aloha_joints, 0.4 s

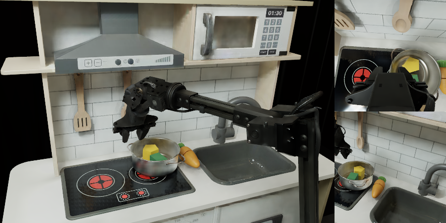R joints 24 13 -11 -15 61 27, 402 139 161, 51 0 -86, 1 -100 0, 27. Camera -193 340 476, 83 -40 -38, -42 -91 3
[0.414, 0.219, -0.186, -0.258, 1.056, 0.474, 0.55]

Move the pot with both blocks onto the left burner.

[0.419, 0.231, -0.149, -0.266, 1.022, 0.490, 0.54]
